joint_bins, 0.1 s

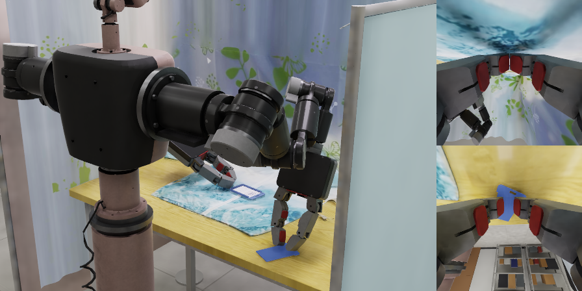R joints -46 105 -108 70 20 -137 -141, 286 -323 16, -42 2 -91, -8 -100 1, 27. L joints 7 98 -116 8 -36 64 -90, 535 37 19, 15 -85 -50, 98 18 -1, 3. Camera -843 -989 752, 74 59 -33, 62 -78 0

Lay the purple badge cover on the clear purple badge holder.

128 128 128 128 128 128 128 64 128 128 128 128 128 128 128 7
